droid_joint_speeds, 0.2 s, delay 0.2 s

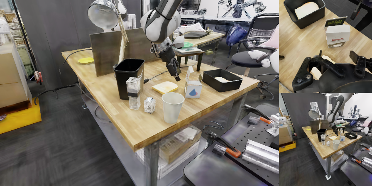R joints 17 35 -14 -109 -13 119 -28, 516 -43 97, -38 -36 -85, -63 77 -5, 86. Camera 9 565 444, 71 -49 -50, -58 -82 -3

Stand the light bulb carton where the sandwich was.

[0.05, 0.02, 0.02, -0.05, -0.12, -0.03, -0.08, 0.04]
